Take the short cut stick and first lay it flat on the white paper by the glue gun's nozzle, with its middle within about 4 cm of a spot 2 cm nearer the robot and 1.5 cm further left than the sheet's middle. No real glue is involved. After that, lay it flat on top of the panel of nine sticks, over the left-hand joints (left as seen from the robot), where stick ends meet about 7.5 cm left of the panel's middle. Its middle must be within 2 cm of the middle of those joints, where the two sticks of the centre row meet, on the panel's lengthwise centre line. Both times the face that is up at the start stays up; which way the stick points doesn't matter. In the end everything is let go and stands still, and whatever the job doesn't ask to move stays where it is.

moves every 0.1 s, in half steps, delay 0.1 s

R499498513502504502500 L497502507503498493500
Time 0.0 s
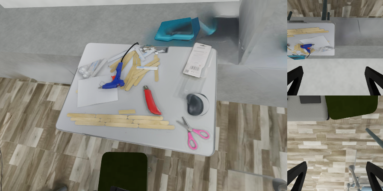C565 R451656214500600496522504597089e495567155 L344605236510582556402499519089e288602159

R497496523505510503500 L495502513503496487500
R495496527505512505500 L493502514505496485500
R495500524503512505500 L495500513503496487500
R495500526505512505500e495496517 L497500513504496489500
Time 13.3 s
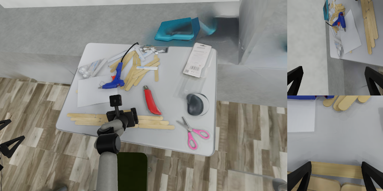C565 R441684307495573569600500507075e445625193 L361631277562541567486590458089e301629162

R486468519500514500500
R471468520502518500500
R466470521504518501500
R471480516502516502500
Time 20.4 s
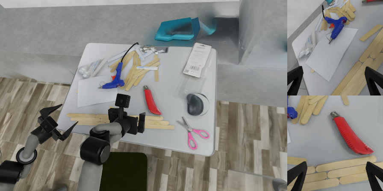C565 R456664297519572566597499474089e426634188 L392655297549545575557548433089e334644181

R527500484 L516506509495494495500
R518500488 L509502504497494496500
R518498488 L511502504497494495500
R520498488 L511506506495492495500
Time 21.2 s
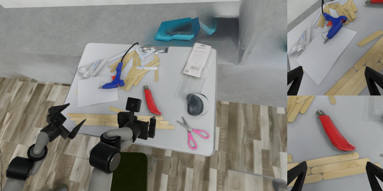C565 R466663292519573566596499474089e432636185 L398659300545548576566539436089e342645183

R524492487 L520506506495494495500
R524492487 L516506507495492495500
R526492487 L516506507495490495500
R528490486 L520508506495492495500
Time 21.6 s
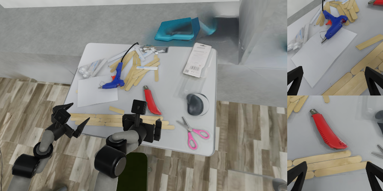C565 R471662290519573566596499474089e435637184 L401661301542550576571534439089e348645185

R526488487 L518508507495492495500
R526484488 L516506507495492495500
R526484488 L518506507495492495500
R527484490 L518508507495492495500
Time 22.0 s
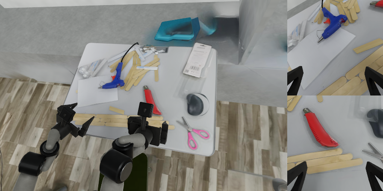C565 R477661286519573565596499474089e439638182 L405664302539552576576528442089e354645186

R515488495 L522510508494490493500
R506492499 L524510509493488493500
R498494502 L526510509493488493500
R498496502 L526508509493488493500
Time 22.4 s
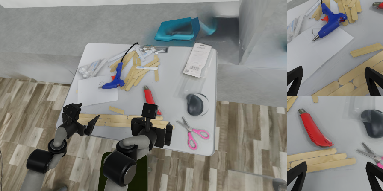C565 R479660286519573565596499473089e440638182 L408667304536554576581523446089e360644187

R498496500 L520508508494488493500
R500496500 L520508508494488493500
L522510508493488493500
L522512510493488493500
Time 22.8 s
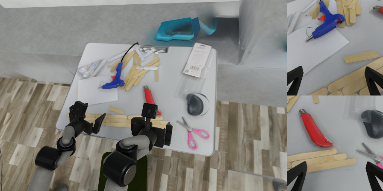C565 R479659286519573566596499474089e441638182 L414669305532557576586516452089e369641189

L522510510493486493500
L522506508494488493500
L522506508495490495500
L518508509495488495500
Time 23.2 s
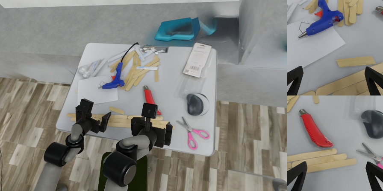C565 R479659286519573566596499474089e441638182 L418672306527560575590511458089e375639191

L520504510497488495500
L520502510497490495500
L518502509497492495500
L516500507499492494500
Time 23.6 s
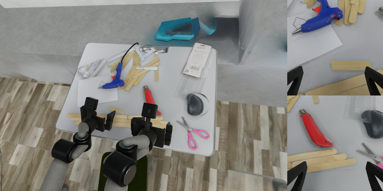C565 R479659286519573566596499474089e441638182 L422674307523562575593507465089e381635193

L513502505499492496500
L507500505
L507500507500496498500
L506500507499494496500
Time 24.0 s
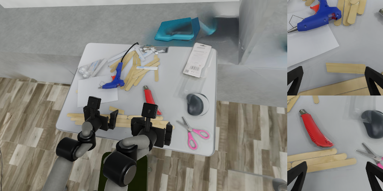C565 R479659286519573566596499474089e441638182 L424675308521563575595505469089e384632194

L509500506499494496500e502490512
L509500506499494496500e500490512
L507500507
L503502505500494498500
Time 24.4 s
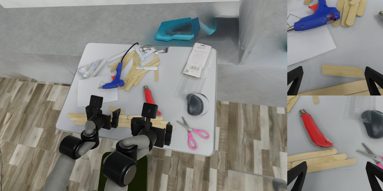C565 R479659286519573566596499474089e441638182 L426676308519564574596503472089e386630196

L509502504500494498500
L511498506499496496500
Re491500504 L509498506499496496500
Re491500504 L506500507500494498500
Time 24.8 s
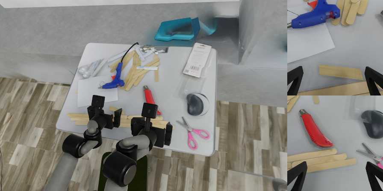C565 R479659286518573566597499474089e441638182 L427677308518565574597502475089e387628198

L509500504500494498500
L509498504499494496500
L509498506499496496500
L505498505
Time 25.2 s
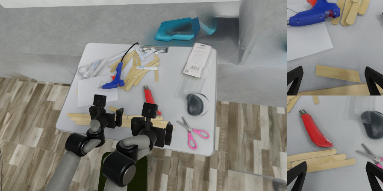C565 R479659286518573566597499474089e440638182 L429678309516567573598501479089e389626199

L501496504
L499496504
L498496502
L498496502
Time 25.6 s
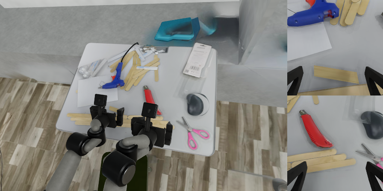C565 R479659286519573566597499474089e440637182 L429678309516567573598500478089e389625200

hold
L498504502
L503508504
L504512501500502500500
L506508501
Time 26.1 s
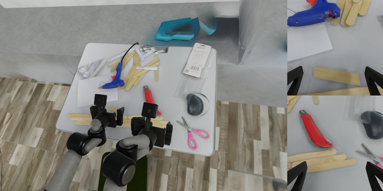C565 R479659286519573566597499474089e440637182 L429679309516566573598500479089e389624200

L505506505
L505508505500504500500
L504510499
L502506500
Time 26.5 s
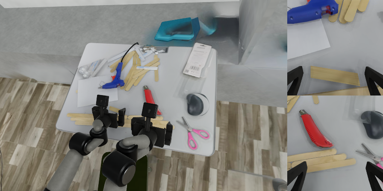C565 R479659286519573566597499474089e440637182 L430681309516566573598500478089e389623202

L502510498
L501512496
L499514494
L499512494e488508500
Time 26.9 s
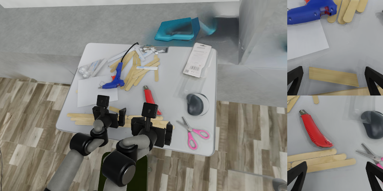C565 R479659286519573566597499474089e440637182 L430681309517566573597500478089e389623202

L499512496e488508502
L495512495
hold
L498504500
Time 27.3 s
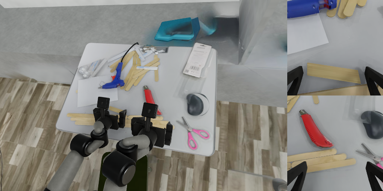C565 R479659286519573566597499474089e440637182 L430684308518566573597499477089e388624202

hold
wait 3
L498502498
L500504498
L497508496500500500495
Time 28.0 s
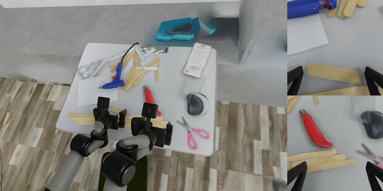C565 R479659286519573566597499474089e440637182 L430684309518566573597499477089e387624202

L500504498500500500495
L500504498500500500495
L502504498500500500495
L499504496500500500495
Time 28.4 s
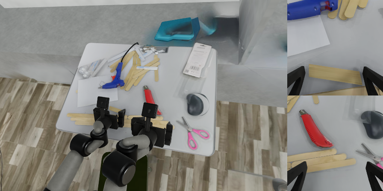C565 R479659286519573566597499474089e440637182 L430684309518566573597499477082e387624202

L500504498498500500495
L499506496498500500495
L504502497500500500495
L500500500500500500495
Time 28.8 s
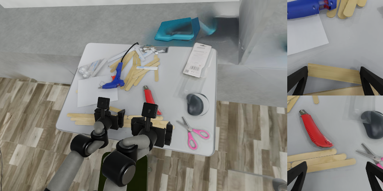C565 R479659286519573566597499474089e440637182 L430684308518566573597500477075e387624202

L498500500500500500495
L500498500500500500495
L503490504500500500508
L504480509
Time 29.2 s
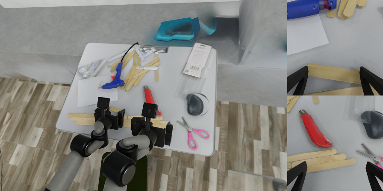C565 R479659286519573566597499474089e440637182 L430684308518566573597500477074e387624202

L494460522
L489440535
L473434548
L461446549504504497500
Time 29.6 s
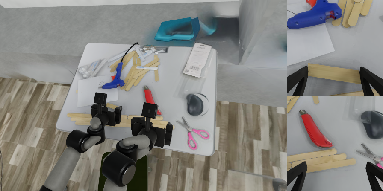C565 R479659286519573566597499474089e440637182 L427676314517566573597501477074e387622204

L456462544
L441482539
L440486537502502500500
L441488539
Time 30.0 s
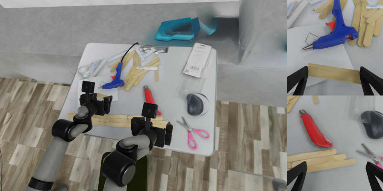C565 R479659286519573566597499474089e440637182 L418671321518565574597500476074e383620208

L435504534502504500500
L439510531
L443518522
L462514514
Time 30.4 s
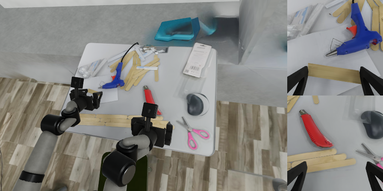C565 R479659286519573566597499474089e440637182 L406672327519564574597500474074e378620211

L479514508504502499500
L488518502
L487524499
L489526496
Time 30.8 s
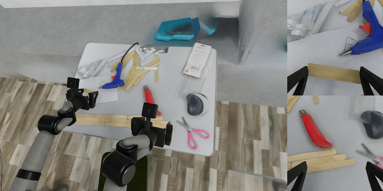C565 R479659286519573566597499474089e440637182 L400675329520562576597501474074e374620212

L489522496
L494510499
L498510498
L499514496
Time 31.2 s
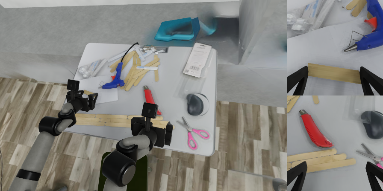C565 R479659286519573566597499474089e440637182 L398678329519563576597501474074e373620212

L499516494
L501514494
L500516492
L500514492
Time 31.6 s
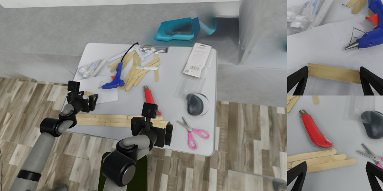C565 R479659286519573566597499474089e440637182 L398680328519563576597501474074e373621212

L499508496
hold
hold
L504498501
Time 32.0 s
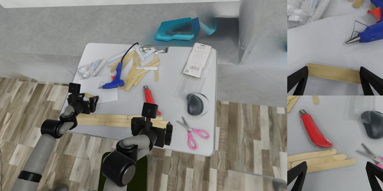C565 R479659286519573566597499474089e440637182 L398682327519563575597501474074e373621212

hold
L502498500500502498516
L500498500500502498516
L498498502500500500510
L502500500
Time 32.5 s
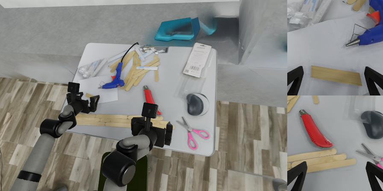C565 R479659286519573566597499474089e440637182 L398681328521563575596500474089e373622212

L505490503
L502480508
L502470508
L502460508
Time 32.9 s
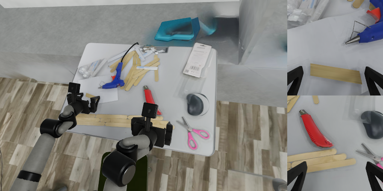C565 R479659286519573566597499474089e440637182 L397681327520564574597500474089e373621212

L505474503
L505496497
L502512491
L503510493
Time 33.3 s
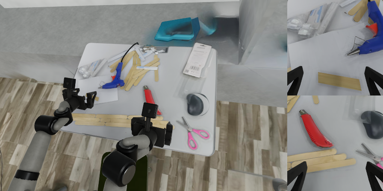C565 R479659286519573566597499474089e440637182 L397674330519562576597501475089e373621212

L505504497
L505502497
L504502497
hold
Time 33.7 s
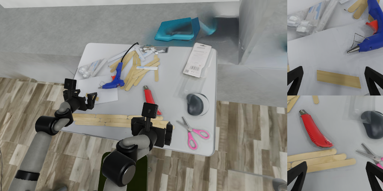C565 R479659286519573566597499474089e440637182 L397675329520563575597501474089e373622212

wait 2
L500506498
L502510498
L500510500
L500508502502502500500
